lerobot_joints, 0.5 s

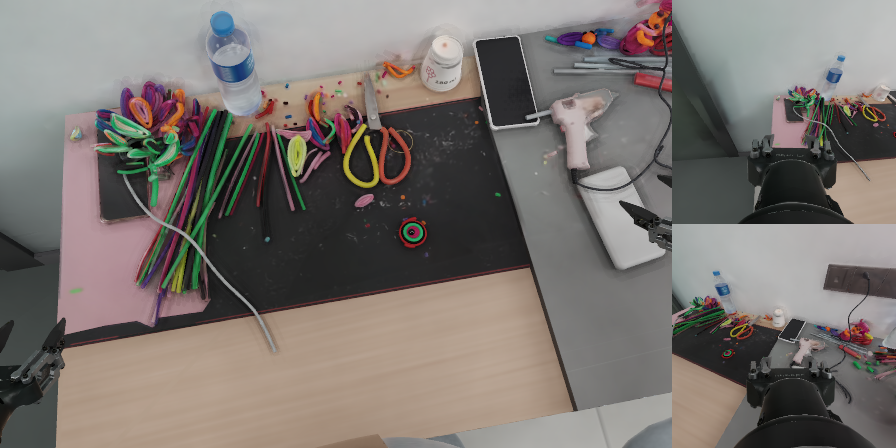R joints -107 65 83 114 13 -31 -63, 310 -456 178, 75 28 -60, 34 -94 -2, 63. L joints 126 -67 -69 -139 -38 41 17, 313 316 187, 75 -20 -63, -19 -98 9, 64. Camera 104 -2 989, 30 -7 -95, -23 -97 0
{"right_j1.pos": -107.3, "right_j2.pos": 64.6, "right_j3.pos": 83.1, "right_j4.pos": 114.5, "right_j5.pos": 13.2, "right_j6.pos": -30.7, "right_j7.pos": -62.8, "right_grip.pos": 62, "left_j1.pos": 126.3, "left_j2.pos": -67.3, "left_j3.pos": -69.2, "left_j4.pos": -139.4, "left_j5.pos": -37.7, "left_j6.pos": 41.0, "left_j7.pos": 17.4, "left_grip.pos": 62}

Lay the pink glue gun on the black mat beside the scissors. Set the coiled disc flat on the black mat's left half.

{"right_j1.pos": -106.5, "right_j2.pos": 63.5, "right_j3.pos": 79.3, "right_j4.pos": 116.9, "right_j5.pos": 13.2, "right_j6.pos": -38.6, "right_j7.pos": -55.3, "right_grip.pos": 57, "left_j1.pos": 119.7, "left_j2.pos": -43.0, "left_j3.pos": -51.5, "left_j4.pos": -143.5, "left_j5.pos": -81.4, "left_j6.pos": 40.7, "left_j7.pos": -32.5, "left_grip.pos": 61}
